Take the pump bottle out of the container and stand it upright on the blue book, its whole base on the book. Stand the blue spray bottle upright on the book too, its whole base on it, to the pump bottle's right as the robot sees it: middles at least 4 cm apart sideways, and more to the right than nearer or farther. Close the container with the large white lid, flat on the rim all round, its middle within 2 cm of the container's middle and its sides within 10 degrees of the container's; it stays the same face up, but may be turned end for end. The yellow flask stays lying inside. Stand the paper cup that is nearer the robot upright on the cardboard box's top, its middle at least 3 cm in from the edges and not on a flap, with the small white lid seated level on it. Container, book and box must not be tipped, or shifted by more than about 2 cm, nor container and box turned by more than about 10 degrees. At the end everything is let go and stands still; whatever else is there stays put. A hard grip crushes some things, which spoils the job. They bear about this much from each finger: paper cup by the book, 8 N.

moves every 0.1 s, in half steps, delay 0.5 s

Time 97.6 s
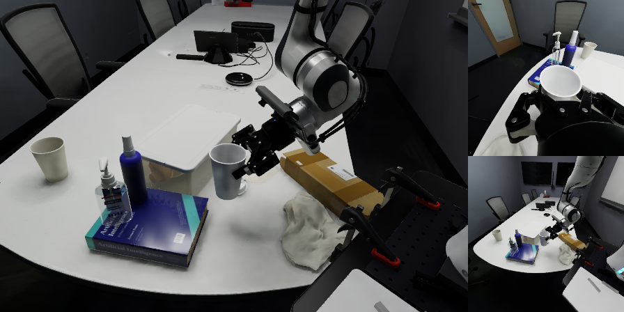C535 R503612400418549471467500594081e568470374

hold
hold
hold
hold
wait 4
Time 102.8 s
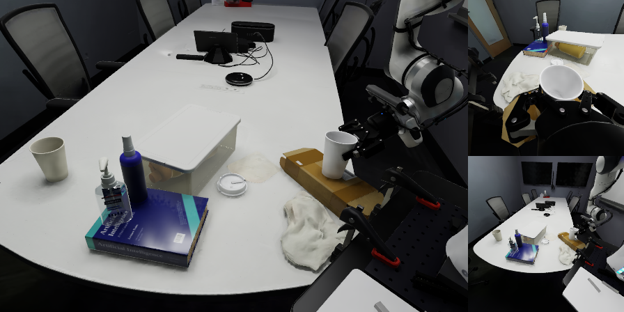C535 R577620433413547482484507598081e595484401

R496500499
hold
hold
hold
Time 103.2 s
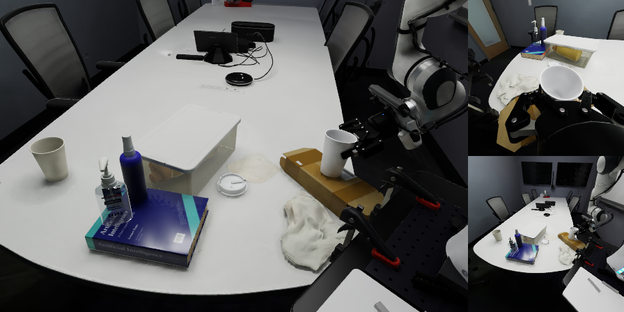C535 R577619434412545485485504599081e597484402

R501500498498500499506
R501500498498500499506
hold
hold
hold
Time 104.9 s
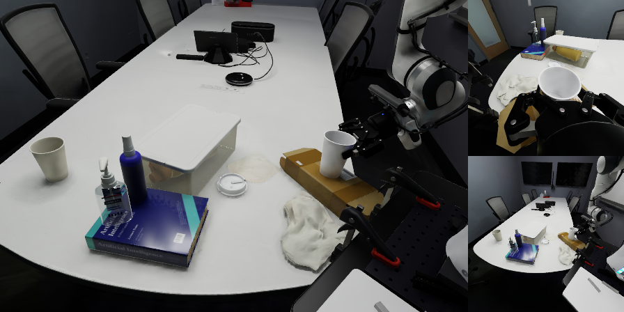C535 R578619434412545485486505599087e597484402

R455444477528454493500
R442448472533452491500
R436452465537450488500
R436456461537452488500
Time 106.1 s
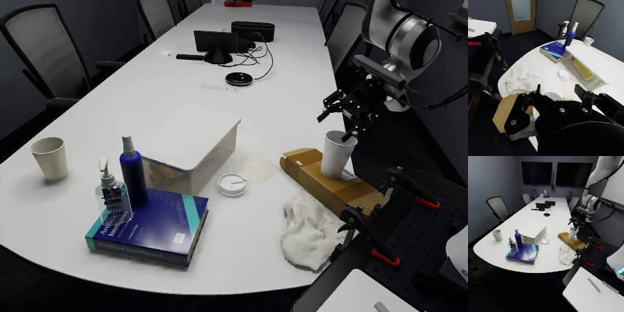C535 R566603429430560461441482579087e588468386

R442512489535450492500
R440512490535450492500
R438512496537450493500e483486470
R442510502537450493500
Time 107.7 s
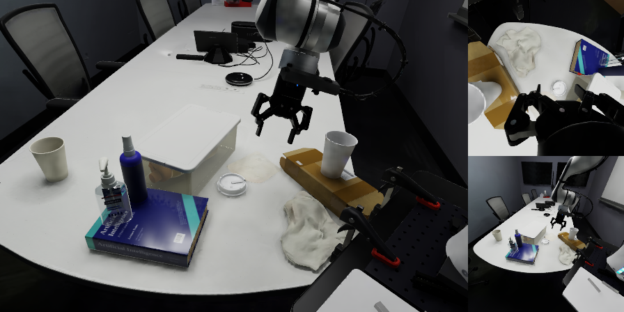C535 R531611423479592468404474487087e569464367

R452554536526462495500
R459546536523462496500
R461538535523464496500
R470526529518472498500
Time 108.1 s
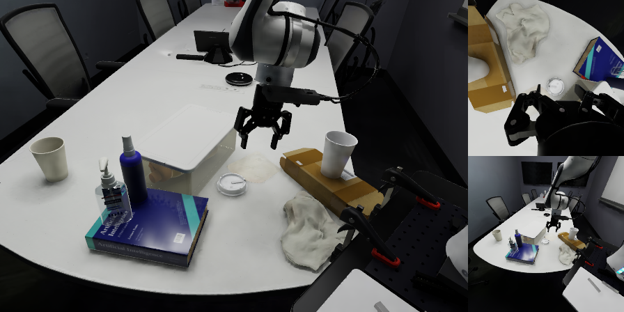C535 R522620424489597479409482462087e562469365

R471522525516474497500
R474520522515476499500
R476518523515476499500
R477518521513478499500
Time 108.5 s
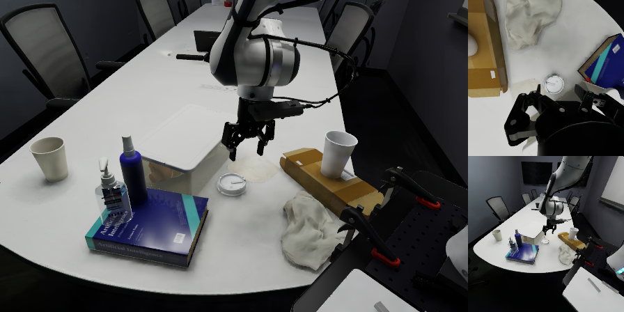C535 R516627426496599487415489448087e555476364

R478516519513478499500
R477516521513478499500
R477516521513478499500
R480512518511482500500
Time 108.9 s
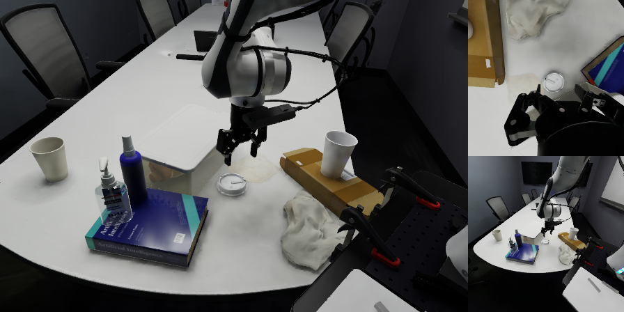C535 R513630428498600492420494441087e552480363

R485508518508486501500
R487502517506488502500
R489500517506490502500
R489498517506490502500
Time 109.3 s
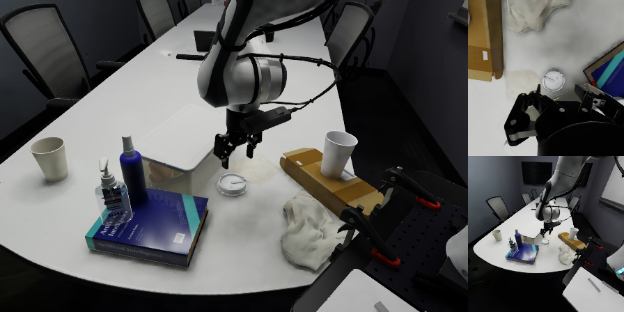C535 R511632428500600496424497435087e550482362

R492498516506490502500
R493500512504492501500
R495502509
R496502505
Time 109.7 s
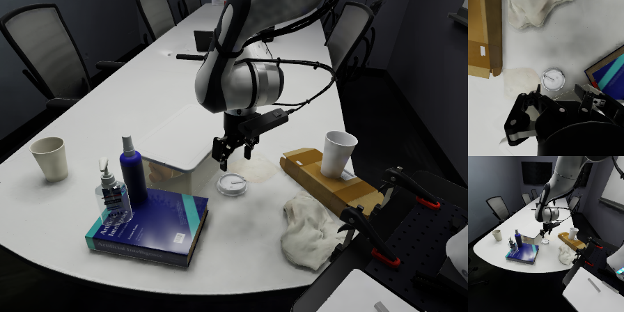C535 R510633428500600497425499434087e549483362

hold
hold
hold
hold
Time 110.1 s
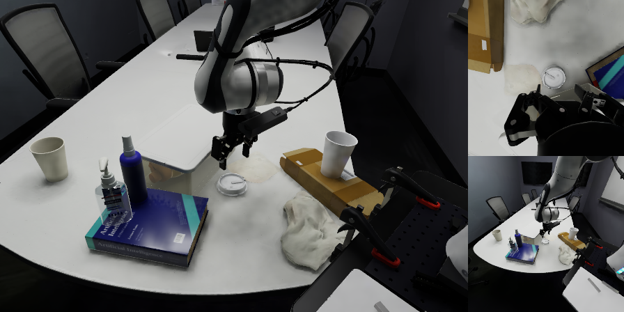C535 R510633430500600500428500431087e549483362

hold
hold
R501530498
R501554498
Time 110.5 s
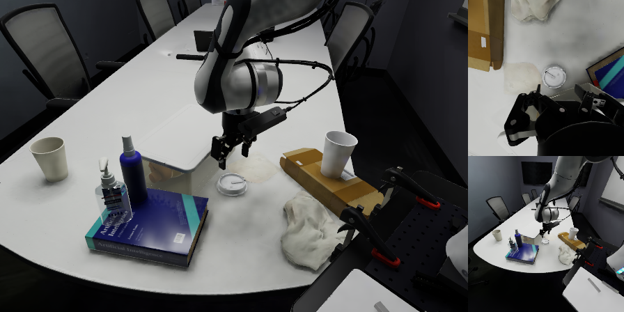C535 R509633431500600500428500431087e549484363

R500566500
R501570503
R498562506
R494552504
R492540505
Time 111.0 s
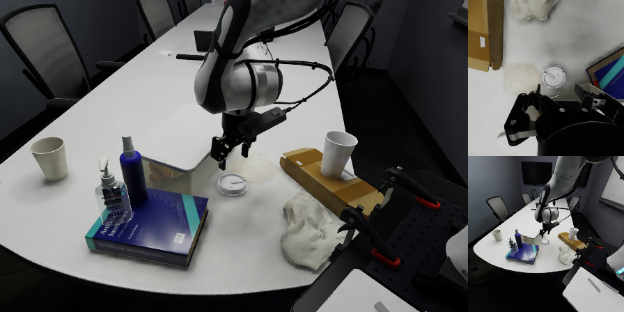C535 R509635430500600500428499430087e548485364

R492530504
R492524504
R492520504
R495520502
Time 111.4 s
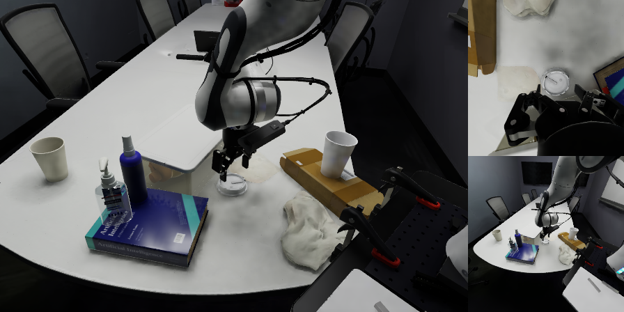C535 R510645430501600500429500430087e546491366

R495522502
R496522500
R496516500
R495510502
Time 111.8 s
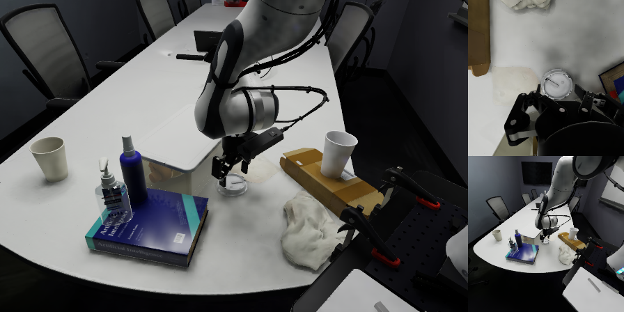C535 R510649430501600500429501430087e546495368

R495504502
R495502502
R496500500
hold
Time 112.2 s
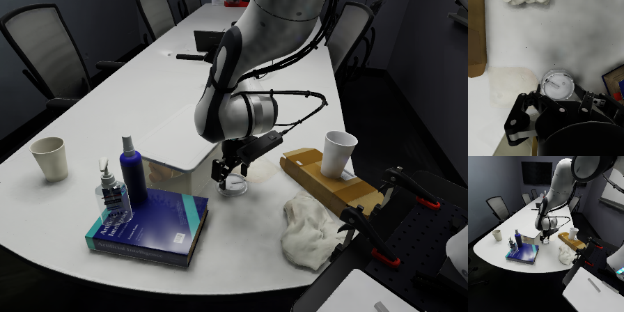C535 R510651430501600500429500430087e545497368

hold
hold
hold
hold
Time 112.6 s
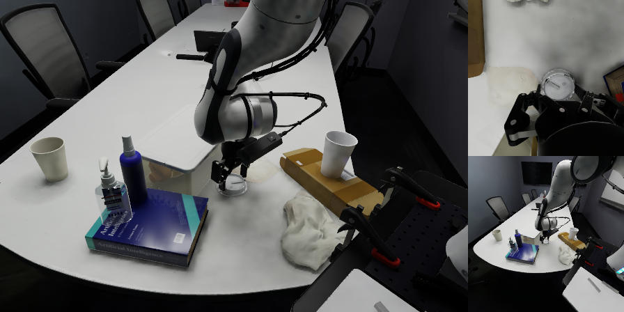C535 R509652430501600500428500430087e545498368

R500500500500500500460
R500500500500500500460
R500500500500500500460
R500500500500500500460
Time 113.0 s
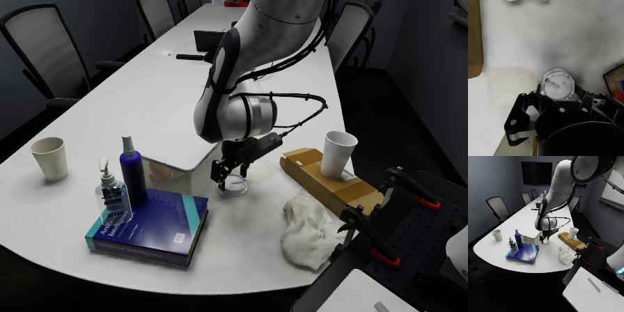C535 R509652430499600499428499431087e545498368

R501500498500500500460
R501500498500500500460
hold
hold
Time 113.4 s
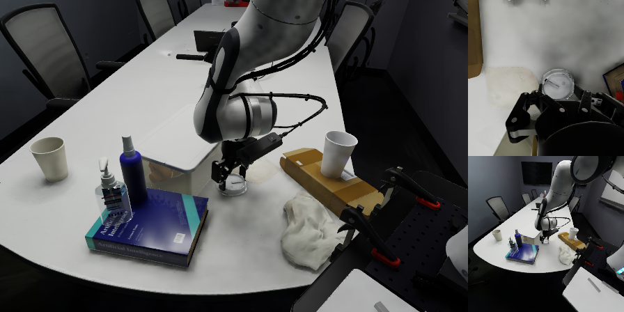C535 R509652430499600499428499431080e545498369

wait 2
R507458498
R513416500500498500490
R534384500500482500490
R557360496497468501490
R581350488496460500490
R599350482494456500490
R583388478493468497490
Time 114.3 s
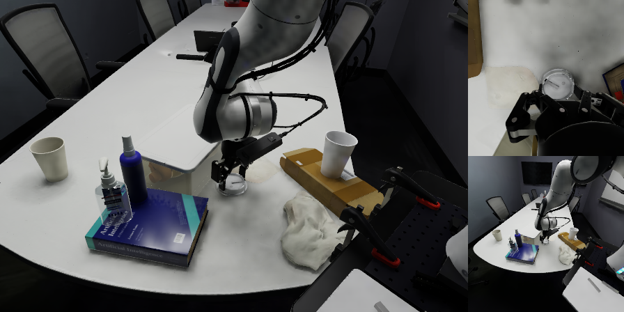C535 R509650431499600500428499431080e546495368

R586396475492466499490
R591400474492460499490
R603400477492454499490
R613396478491452501490
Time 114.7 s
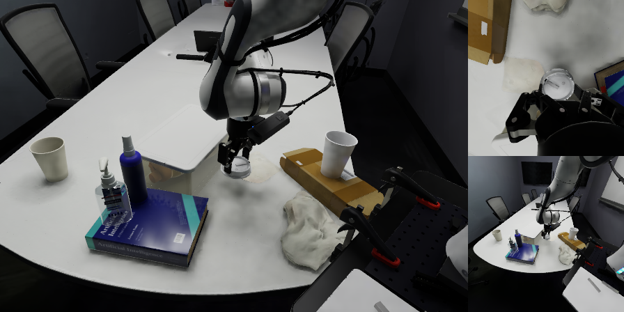C535 R514633434497600502440500420080e551483367

R617396478491450501490
R618398476490448503490
R614412475490452503490
R608426474491456501490
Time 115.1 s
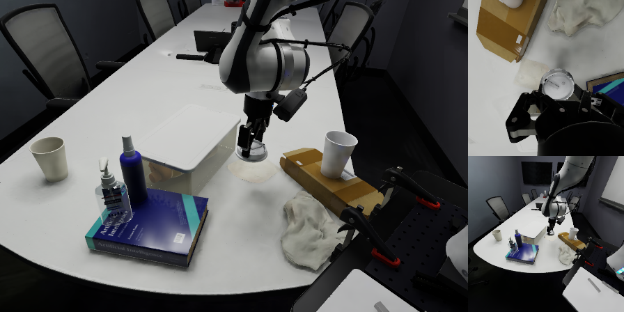C535 R525621434496600501456500410080e561470366

R595442474491462501490
R583456473494468500490
R569466475494474500490
R560472476494480500490
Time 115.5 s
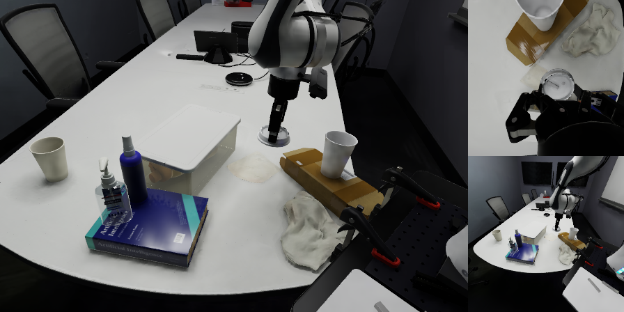C535 R540609436495600499479498402080e573460365

R553476477494484500490
R546478479494486500490
R541480481494488500490
R537480482494490500490
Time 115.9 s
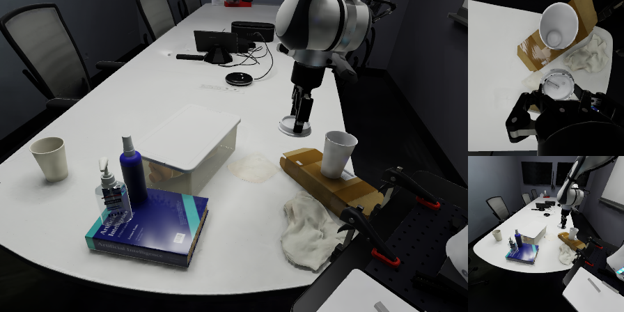C535 R551604436494600498495497400080e582454364

R535480481494492500490
R535480481494492498490
R532480482494492498490
R528480483494494498490
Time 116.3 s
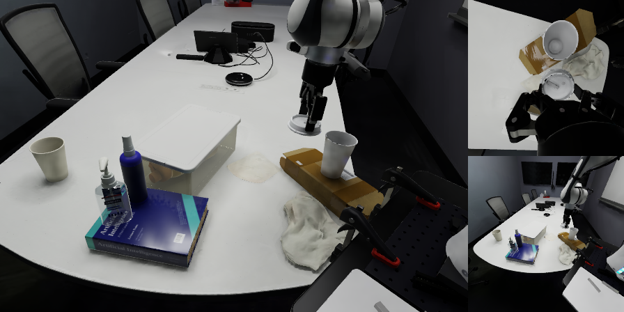C535 R556603435494600497502497400080e586453363

R522482481494494500490
R520484482494496500490
R518484481494496500490
R515484482494498500490
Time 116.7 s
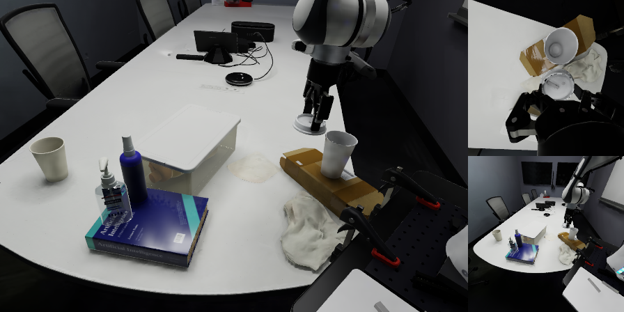C535 R559602435494600497505497400080e587452363

R515484482494498500490
R514486486
R510488491
R505494493
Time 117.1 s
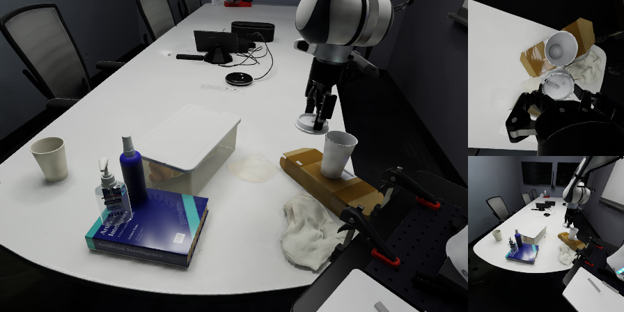C535 R560602435494600496506497400080e588451363

hold
hold
R497504501
R497504503
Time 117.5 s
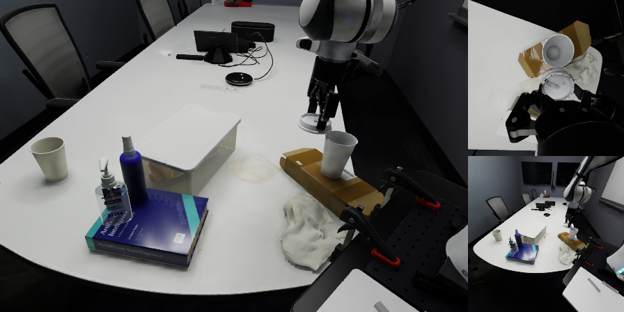C535 R562600433494600494507494400080e590450362

R497504503
R497504503
R497504503
R497504503
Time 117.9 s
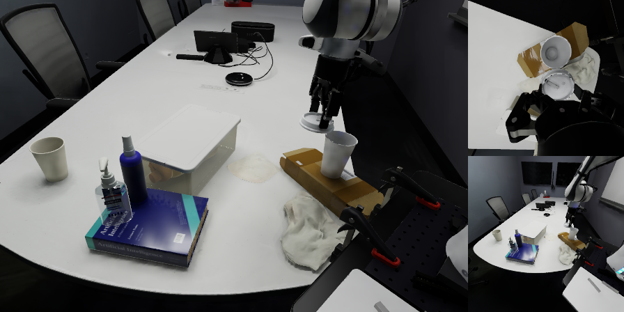C535 R562599433494600493507494400080e591450361

R497504503
R497504503
R497504503
R499504504
R499502504
R498502506
R499500504
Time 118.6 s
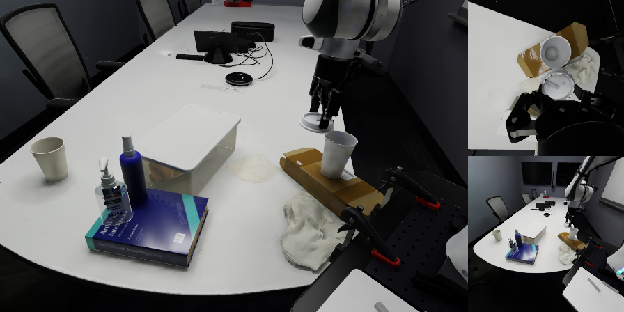C535 R562600432494600493507494400080e591450361

hold
hold
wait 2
R529502502
R561504504
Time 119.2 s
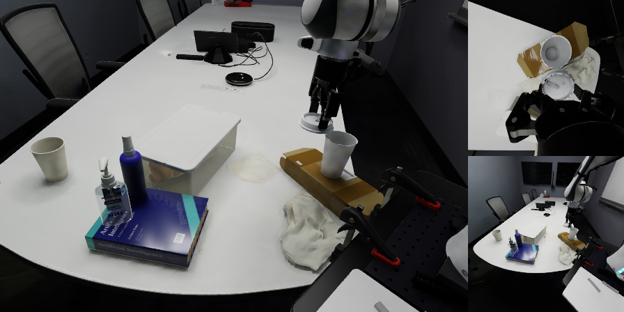C535 R562600433495600493507494400080e591450362

R578506504
R596506502
R594506499
R584502497
R570500494
R545506493503496503490
R524512492503496503490
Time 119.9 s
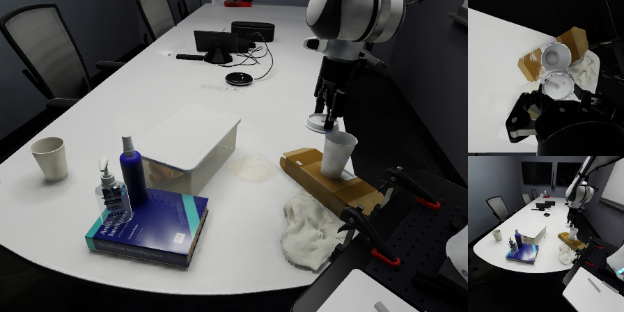C535 R569601434495600493505493400080e592450363

R512512492503496503490
R505516491
R505520493
R504520495
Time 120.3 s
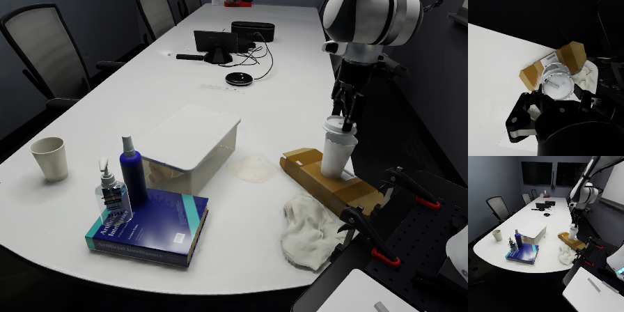C535 R580602435496600493505493400080e594450364

R506520496
R505522498
R505516498
R504514500
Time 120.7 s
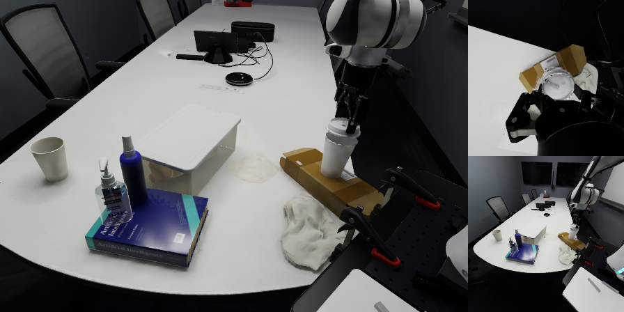C535 R581604434497600493506493400080e594451365

R504514501
R504510501
R504506501
R505504504
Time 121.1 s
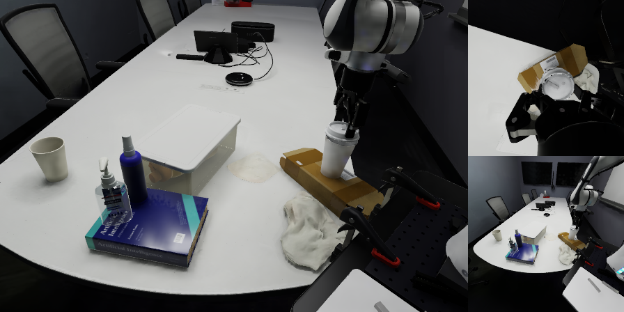C535 R581607434497600493506493400080e592452366

R503502503
R503502503
R503502503
R503502503
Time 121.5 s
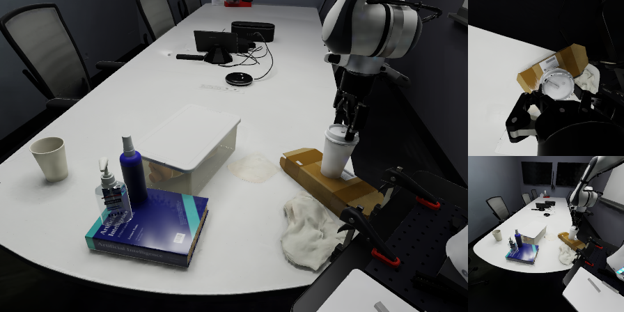C535 R581608433497600493506493400080e592452367

hold
hold
hold
hold
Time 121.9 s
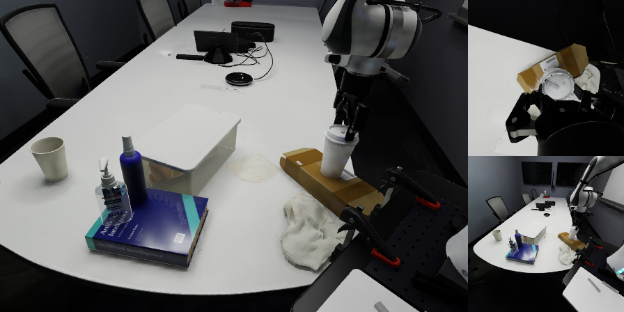C535 R581608434496600494506494400080e592452367

hold
hold
hold
R501500498500500500514
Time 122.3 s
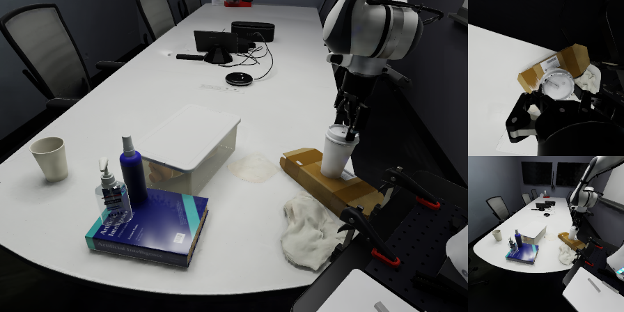C535 R582608434495600494507494400080e592453368

R501500498500500500508
R501500498500500500508
hold
hold
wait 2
